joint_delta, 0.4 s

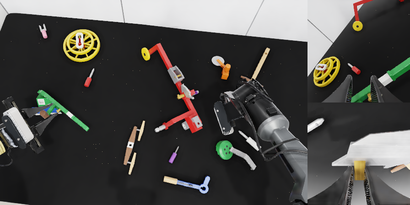R joints 20 108 -76 -30 58 -75, 392 -254 62, 24 -33 -91, 92 37 11, 12. L joints 29 79 -29 91 -60 -12, 316 270 130, 72 -57 -40, -69 -49 -53, 20. Camera 103 -8 800, 36 3 -93, 9 -100 0

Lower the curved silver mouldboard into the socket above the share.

R529418512586504475488 L404523477457497683499
